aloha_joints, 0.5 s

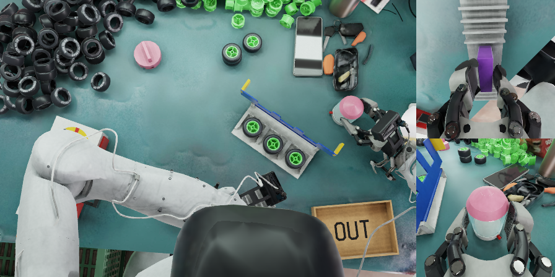R joints -28 -49 -44 -38 -18 -27 -69, 474 -300 61, 64 75 -16, 76 -65 0, 60. L joints 18 -78 19 -109 21 42 -63, 204 -30 82, 7 -12 -99, -86 -51 0, 22. Camera 167 31 1299, 17 1 -99, 7 -100 0
[0.313, -1.359, 0.323, -1.895, 0.359, 0.738, -1.101, 0.18, -0.491, -0.851, -0.769, -0.664, -0.313, -0.475, -1.199, 0.50]

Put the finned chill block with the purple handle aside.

[0.399, -1.352, 0.319, -1.845, 0.429, 0.725, -1.087, 0.00, -0.491, -0.851, -0.769, -0.664, -0.313, -0.475, -1.199, 0.16]
